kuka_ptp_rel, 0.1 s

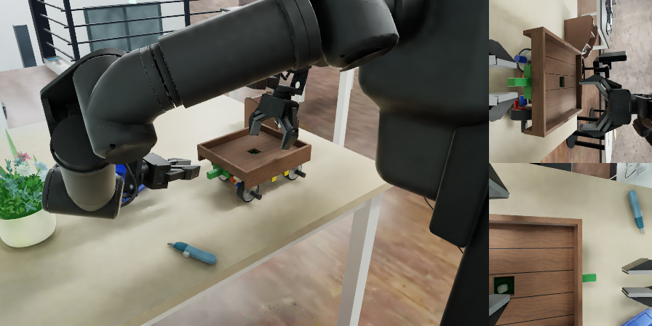R joints -57 -25 73 -121 -10 83 51, 344 34 124, -2 34 -94, 100 6 0, 100. L joints -59 61 -108 -69 66 -44 -57, 394 228 105, 7 -95 -29, -100 -7 1, 29. Camera -322 627 551, 69 -54 -47, -62 -79 0

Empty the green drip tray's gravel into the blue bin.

R: GRIP(99.4)
L: PTP_REL {A1 0.18, A2 -0.18, A3 0.05, A4 0.14, A5 -0.04, A6 -0.25, A7 0.05}
L: GRIP(30.3)
